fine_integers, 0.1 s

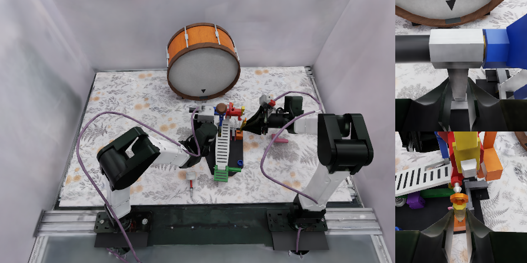R 354 -154 86, 17 97 -18, 97 -20 -13, 14. L 375 10 89, 96 -9 -25, -9 -100 -1, 18. Camera -126 23 853, 51 2 -86, 0 -100 -2
35381,-15356,8568,-15389,-11283,-11500,1377,37478,956,8893,24456,-1183,18890,1845

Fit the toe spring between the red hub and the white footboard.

35422,-15144,8979,-15177,-11414,-11703,0,37489,952,8892,24450,-1179,18905,0
